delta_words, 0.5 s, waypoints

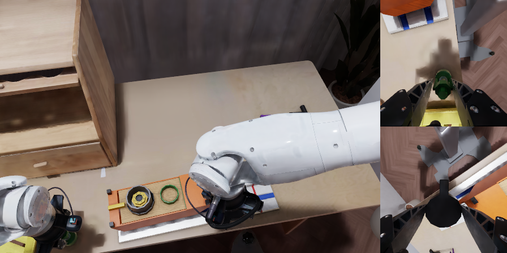R 105 678 216, 23 97 -3, -86 22 46, 69. L -329 772 165, 0 100 1, -1 1 -100, 36. Camera 817, 0 84 55, 100 0 0

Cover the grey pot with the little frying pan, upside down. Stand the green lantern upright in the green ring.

R left 192 up 32 away 15 tipaway 3 cw 13 tipleft 10 close 41 L close 36
